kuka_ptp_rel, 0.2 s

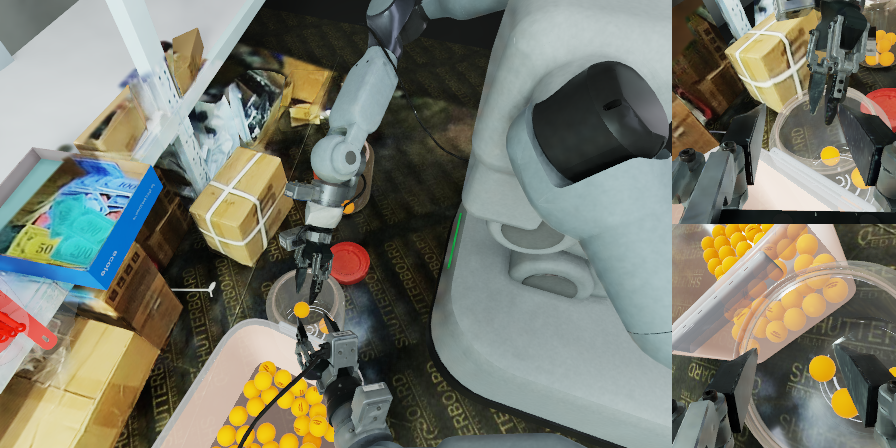R joints -5 76 -73 88 96 -23 13, 314 245 224, -1 69 -72, 76 -46 -45, 52. L joints 121 -47 -61 -99 -27 -35 53, 259 332 332, 61 -71 -35, -79 -54 -29, 47. Camera 129 578 1023, 19 -54 -82, -94 -33 0

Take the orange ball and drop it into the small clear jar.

R: PTP_REL {A1 1.24, A2 -2.31, A3 0.63, A4 3.46, A5 1.14, A6 -0.82, A7 1.14}
R: GRIP(52.6)
L: PTP_REL {A1 -0.07, A2 -0.05, A3 0.00, A4 0.00, A5 0.00, A6 0.05, A7 0.08}
L: GRIP(47.2)
